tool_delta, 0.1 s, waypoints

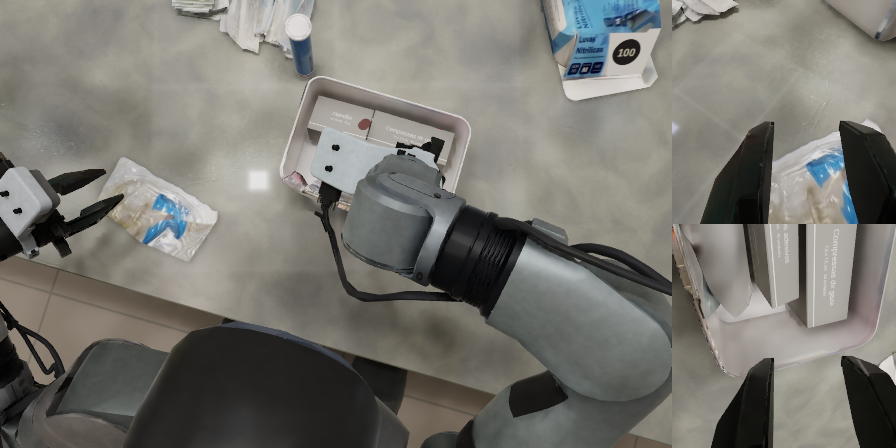R 79 517 93, 16 95 28, 34 -32 88, 30. L -270 557 82, 67 55 51, 58 5 -81, 30. Camera 695, 0 100 7, 100 0 0

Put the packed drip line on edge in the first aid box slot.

R483515493499499499501 L494501505496490509499
